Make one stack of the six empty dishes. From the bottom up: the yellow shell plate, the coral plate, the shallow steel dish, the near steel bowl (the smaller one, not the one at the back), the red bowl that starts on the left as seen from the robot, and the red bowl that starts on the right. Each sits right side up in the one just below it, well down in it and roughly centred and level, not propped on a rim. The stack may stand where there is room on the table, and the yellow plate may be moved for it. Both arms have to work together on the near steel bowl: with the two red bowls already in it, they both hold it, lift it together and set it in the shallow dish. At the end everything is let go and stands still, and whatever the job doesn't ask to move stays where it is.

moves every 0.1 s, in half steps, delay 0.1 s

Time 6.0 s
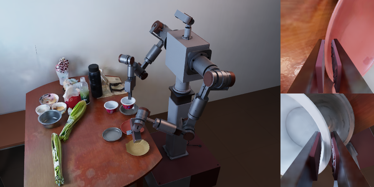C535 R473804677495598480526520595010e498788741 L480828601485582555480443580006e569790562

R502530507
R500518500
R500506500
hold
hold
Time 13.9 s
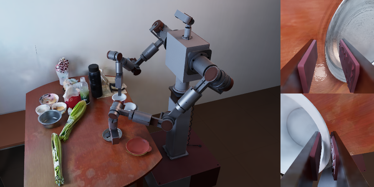C535 R454798682499598479501521598010e484781747 L447827584493596528476472593024e533764555

R575504482500486500490 L499508502
R554532486 L499506502
R528536493 L499502502500500500476
R506530500 L499502502500500500476
R501516503 L500502500500500500495e500496487
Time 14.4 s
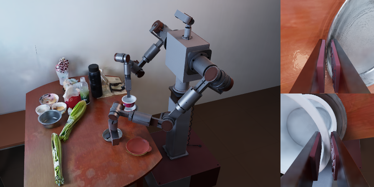C535 R469802678501598479492521597010e491785745 L447829584493596527475472593005e533764555

R502504501 Le500496487
hold
hold
hold
hold
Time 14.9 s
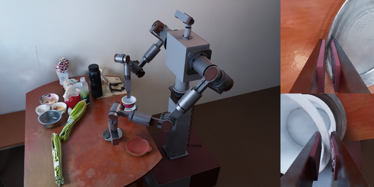C535 R469802678502598479492521597010e492786746 L447829584493596528476471593005e534764553

R500508500 L500482500
R500516500 L500466500
R499526497499498502490 L525456479500504500496
R499534497 L550450463500506500496
R500534500 L575460440498510499496
R500532500499500502490 L594468428496514501496
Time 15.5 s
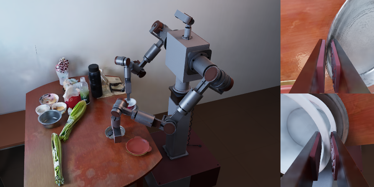C535 R469809677501598478491522597010e494788749 L457818577494596527480472594005e540766545

R499526502 L601476422496514501496
R501518503 L601480422496514499496
R500514500 L598486425496512499496
R500512500 L592492429498510499496
R500506500 L570510447
